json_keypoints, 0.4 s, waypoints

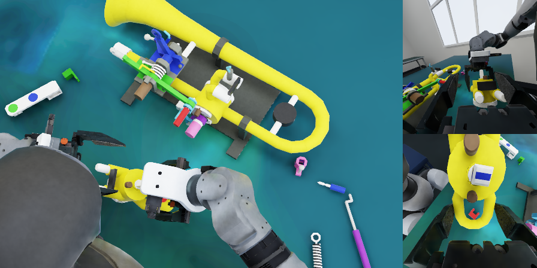R 180 -15 96, -10 70 -71, 96 24 11, 67. L 170 42 188, 27 -96 3, -95 -27 -13, 66. Camera 6 -175 949, 33 14 -93, 40 -92 0
{"right": {"points": [192.1, -98.5, 181.2, 138.2, -25.3, 91.6, 222.2, -4.0, 100.8]}, "left": {"points": [137.9, 157.3, 185.1, 128.9, 30.1, 182.6, 211.2, 53.3, 193.9]}}

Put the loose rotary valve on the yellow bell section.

{"right": {"points": [194.5, -97.3, 184.2, 151.5, -19.8, 96.5, 216.9, -4.0, 104.5]}, "left": {"points": [134.3, 157.0, 181.4, 121.8, 30.3, 173.3, 204.9, 50.9, 185.1]}}
